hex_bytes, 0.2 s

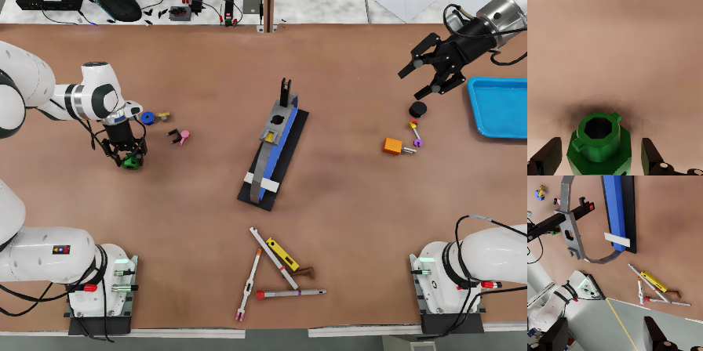R 347 619 467, -70 63 -33, 71 59 -38, 69. L -468 1023 438, 2 87 -50, 100 0 3, 73. Camera 1046, 0 93 36, 100 0 0

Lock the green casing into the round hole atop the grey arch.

8008008008008008003498008008008037FE80C33F
